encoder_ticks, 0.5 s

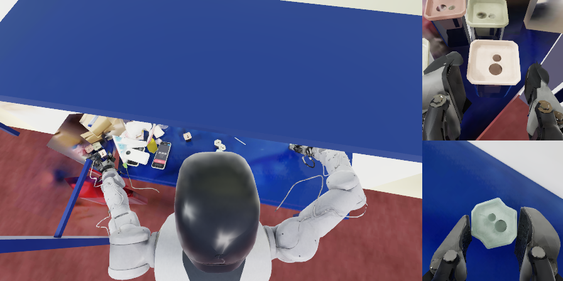R joints 3 -30 -55 -48 17 -43 -2, 488 -505 55, 58 41 -71, 36 -91 -23, 44. L joints 68 -69 -108 -40 69 -4 10, 504 622 13, 83 46 -30, 50 -86 7, 55. Camera 26 -4 1217, 41 -1 -91, -5 -100 -1
2077,1703,1419,1497,2241,1555,2020,44,2818,1259,822,1598,2837,2003,2164,55

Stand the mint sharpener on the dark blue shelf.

2310,1842,1398,1259,2132,1621,2145,37,3023,1182,786,1318,2825,2045,2176,56
